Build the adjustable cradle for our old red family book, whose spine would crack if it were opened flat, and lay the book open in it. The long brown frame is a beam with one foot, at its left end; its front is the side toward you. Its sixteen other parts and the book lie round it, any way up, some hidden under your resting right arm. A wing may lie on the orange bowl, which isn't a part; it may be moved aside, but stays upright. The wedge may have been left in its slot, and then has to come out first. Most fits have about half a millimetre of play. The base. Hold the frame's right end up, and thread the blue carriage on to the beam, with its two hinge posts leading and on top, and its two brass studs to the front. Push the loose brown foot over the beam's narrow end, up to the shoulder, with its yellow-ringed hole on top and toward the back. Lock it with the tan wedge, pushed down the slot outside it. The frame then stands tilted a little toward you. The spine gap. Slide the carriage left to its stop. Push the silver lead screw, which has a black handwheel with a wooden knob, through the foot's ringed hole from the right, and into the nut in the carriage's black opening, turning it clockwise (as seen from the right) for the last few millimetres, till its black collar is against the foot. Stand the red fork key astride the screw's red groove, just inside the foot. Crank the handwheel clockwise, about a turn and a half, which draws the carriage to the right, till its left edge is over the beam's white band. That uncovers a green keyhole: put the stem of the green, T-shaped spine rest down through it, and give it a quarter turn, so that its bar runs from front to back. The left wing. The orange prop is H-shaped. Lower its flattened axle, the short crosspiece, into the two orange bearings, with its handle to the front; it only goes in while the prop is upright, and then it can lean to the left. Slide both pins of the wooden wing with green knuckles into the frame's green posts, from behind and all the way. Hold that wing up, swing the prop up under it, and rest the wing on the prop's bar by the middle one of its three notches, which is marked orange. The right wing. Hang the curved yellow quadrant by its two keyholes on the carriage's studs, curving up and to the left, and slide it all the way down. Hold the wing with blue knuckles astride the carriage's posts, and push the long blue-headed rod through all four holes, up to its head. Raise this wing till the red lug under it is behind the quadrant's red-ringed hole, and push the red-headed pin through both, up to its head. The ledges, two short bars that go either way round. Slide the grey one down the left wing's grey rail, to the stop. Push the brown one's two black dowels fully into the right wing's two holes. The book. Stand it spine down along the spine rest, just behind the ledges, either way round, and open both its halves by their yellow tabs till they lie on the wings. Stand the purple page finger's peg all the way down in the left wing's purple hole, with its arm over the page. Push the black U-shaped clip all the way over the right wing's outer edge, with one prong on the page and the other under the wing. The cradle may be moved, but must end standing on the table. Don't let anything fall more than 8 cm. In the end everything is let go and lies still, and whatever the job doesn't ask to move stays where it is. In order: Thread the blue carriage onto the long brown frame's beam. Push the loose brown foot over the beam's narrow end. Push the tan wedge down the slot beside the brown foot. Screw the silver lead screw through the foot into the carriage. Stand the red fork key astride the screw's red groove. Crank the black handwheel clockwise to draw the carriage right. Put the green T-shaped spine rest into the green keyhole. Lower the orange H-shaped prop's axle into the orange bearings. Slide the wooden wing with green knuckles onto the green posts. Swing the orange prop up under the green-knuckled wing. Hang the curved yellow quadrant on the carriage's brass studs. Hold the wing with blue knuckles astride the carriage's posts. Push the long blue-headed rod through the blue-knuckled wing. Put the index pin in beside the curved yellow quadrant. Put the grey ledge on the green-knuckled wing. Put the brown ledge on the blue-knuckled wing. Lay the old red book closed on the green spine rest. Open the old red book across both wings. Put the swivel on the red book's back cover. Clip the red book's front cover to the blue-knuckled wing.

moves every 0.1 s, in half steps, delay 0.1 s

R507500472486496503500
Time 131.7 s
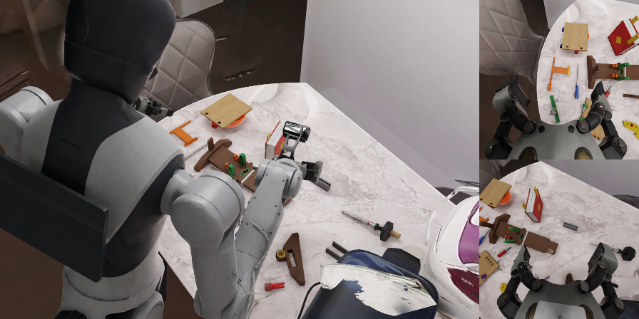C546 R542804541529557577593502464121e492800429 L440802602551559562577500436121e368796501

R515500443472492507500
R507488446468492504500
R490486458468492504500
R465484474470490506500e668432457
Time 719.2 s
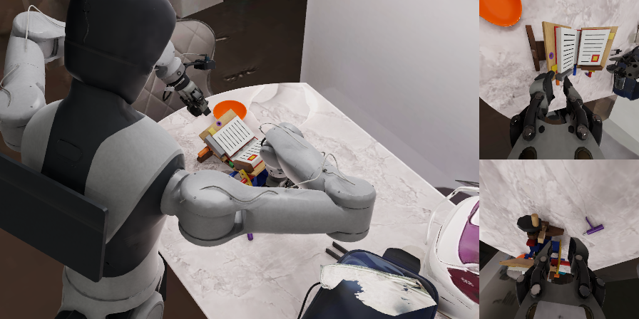C546 R527826529503598520442518421032e555739447 L476799587553585494560458432015e369721572

R473524479490534507500
R475522481490534507500
R471522483490534507500
R471522483490536507500
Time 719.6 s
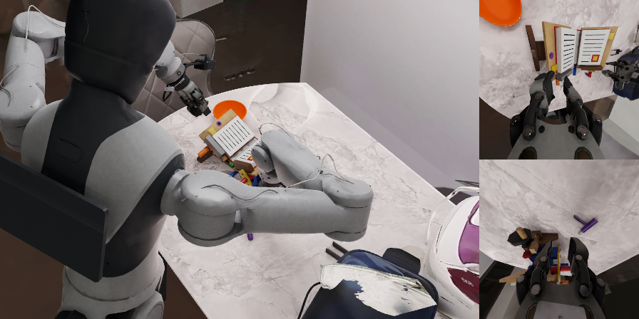C546 R522830524503599513422510438032e554742449 L476799587553585494560458432015e369721572

R467522486490534507500
R465522488492534506500
R459522490492536506500
R457522490490534507500e487540517
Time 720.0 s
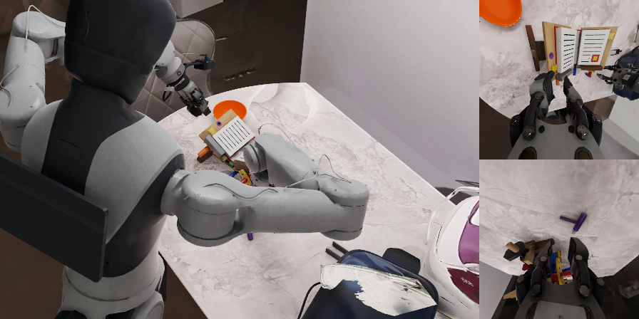C546 R516835521501600506408504461032e553745452 L476799587553585494560458432015e369721572

R472514495494518504500e488534509
R474514497496514504500
R476516499494520502500
R472516497494518504500
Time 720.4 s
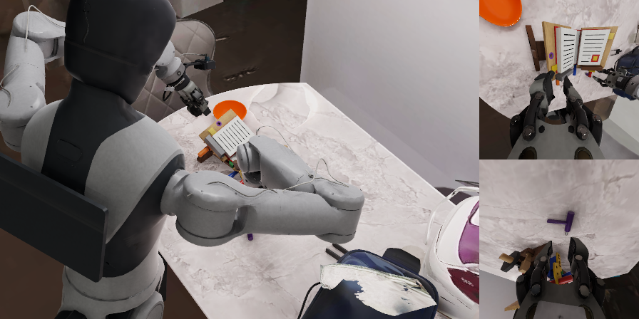C546 R511838520500600502403500477032e551751454 L476799587553585494560458432015e369721572

R480510499496510502500
R490512501e492524498
R494514502500502502500e492526496
R494516498
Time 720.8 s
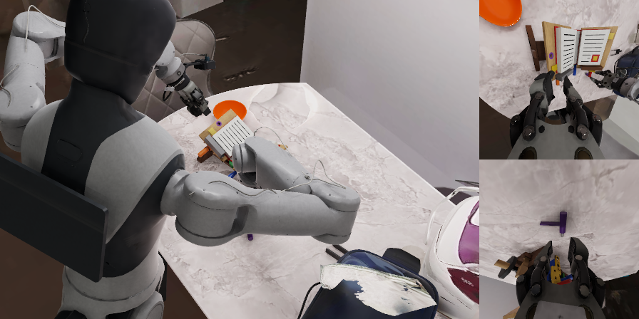C546 R508840520499600500401499483032e550754456 L476799587553585494560458432015e369721572

R496516500
R498514502500502500500
R496514500
R496510500
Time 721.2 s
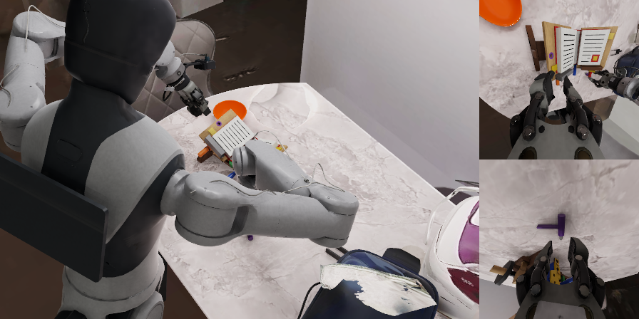C546 R507843520498600500401498484032e549756455 L476799587553585494560458432015e369721572

R498506498
hold
hold
R500512500
R500522500
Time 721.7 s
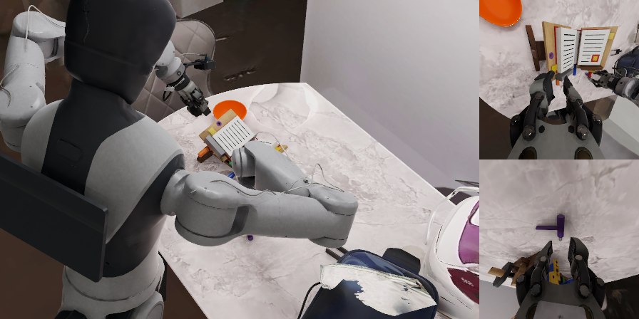C546 R507844520498600500401498484032e549757456 L476799587553585494560458432015e369721572

R498518500
R496514500
R498514500
R498516498
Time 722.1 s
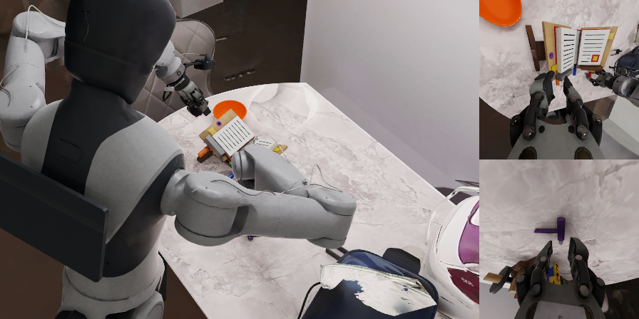C546 R507847520498600500401498485032e548758456 L476799587553585494560458432015e369721572

R498514498e492520496
R498514500e492520496
R496514500
R498508502
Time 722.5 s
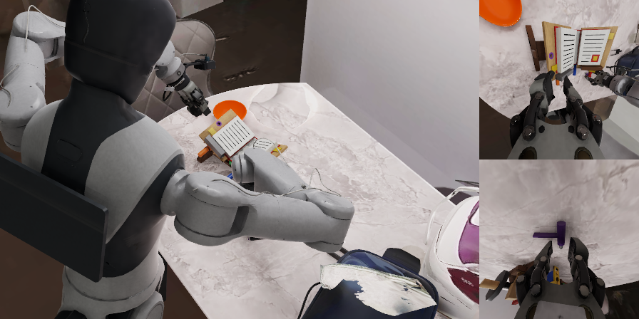C546 R507850520498600500401498484032e547760455 L476799587553585494560458432015e369721572

hold
hold
hold
hold
R498500500498500500467
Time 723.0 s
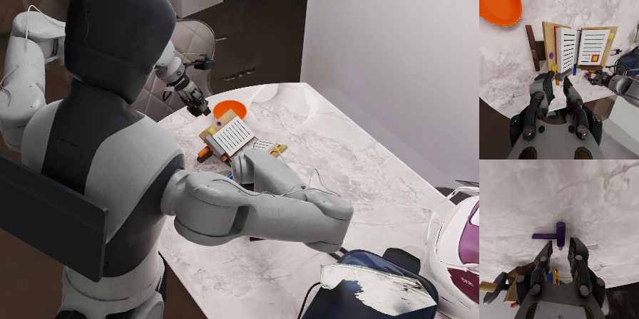C546 R507850520498600500401498484032e547761455 L476799587553585494560458432015e369721572

R498500500498500500467
R500498500500500500481
R500498500500500500487
R500498498500500500487
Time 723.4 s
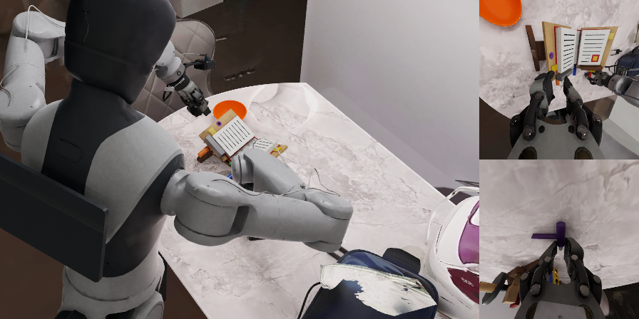C546 R507850520498600499401498484014e547761456 L476799587553585494560458432015e368721572

R500498498500500500487
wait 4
R500476500502498500490 L479494481503506490518
R498452502506498498490 L456486462509514478518
R500462506506498498490 L462492472505510484512
R496472506516494495490 L460496470503510484500
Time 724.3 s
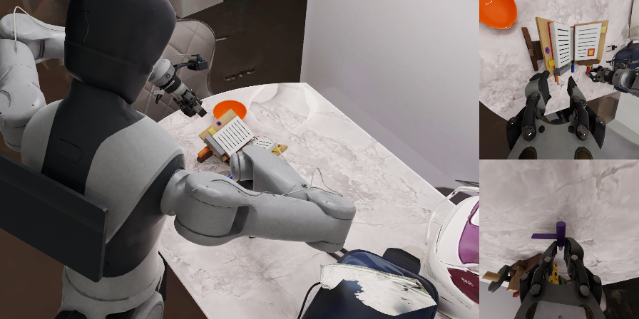C546 R506845520499600502401499483014e548759454 L471797584560580494552455427032e359722570

R492470506528488491490 L454488460509516476500
R490478501520490493490 L458498470505508486500
R490482499520492493490 L460496468503508484500
R488478507528488491490 L454486460509516476500
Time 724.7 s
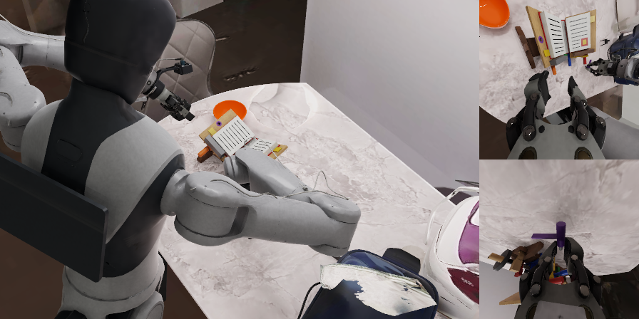C546 R505840522504598517403507478014e550757450 L464794578570571492539453421033e347723565

R486486497518490495490 L460498472505510486500
R488488497518490495490 L462496470503508484500e448516463
R488480503526486491490 L454486458507514476500e435516449
R486488495516490495490 L460494472505508486500
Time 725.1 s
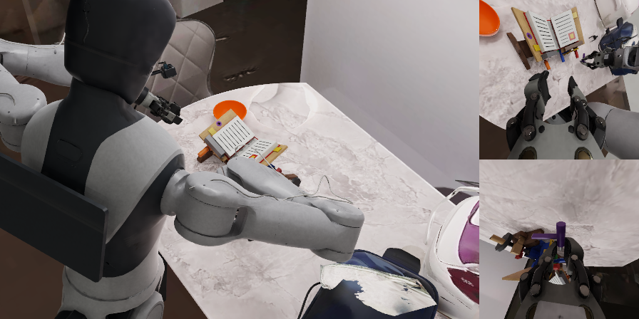C546 R503836524507593535406518472014e551756445 L456792571579560488523453415033e335725557

R486490495516490495490 L464492472505510484500
R486482505526484491490 L456484460509516476500
R486490495516488495490 L461498474503508486500
R488490495516488495490 L462496470503508484500
